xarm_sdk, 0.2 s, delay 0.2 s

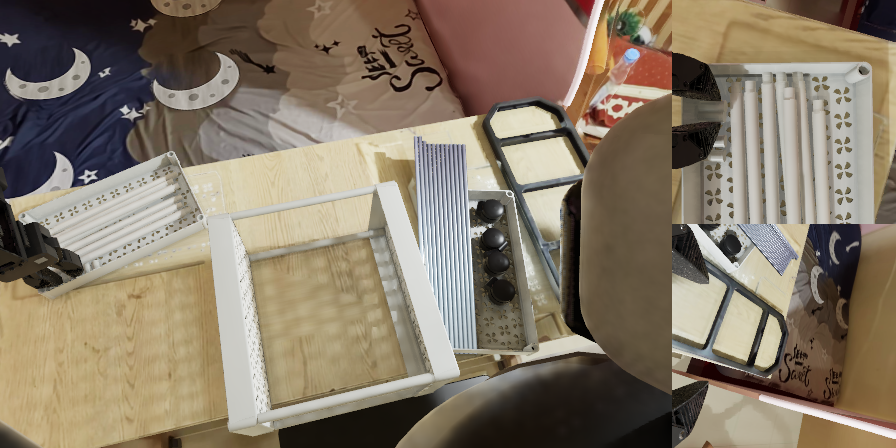R 367 -444 192, 73 32 -60, 37 -93 -4, 92. L 450 562 18, 10 4 -99, 27 -96 -1, 20. Camera 82 159 767, 44 -10 -89, -21 -98 0
right.set_servo_cartesian([367.2, -444.2, 191.6, -176.4, -52.9, 19.0])
right.set_gripper_position(850)
left.set_servo_cartesian([449.5, 562.4, 18.1, -179.4, -6.1, 15.5])
left.set_gripper_position(181)

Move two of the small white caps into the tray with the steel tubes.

left.set_servo_cartesian([454.9, 562.3, 59.0, -179.9, -6.6, 15.7])
left.set_gripper_position(141)
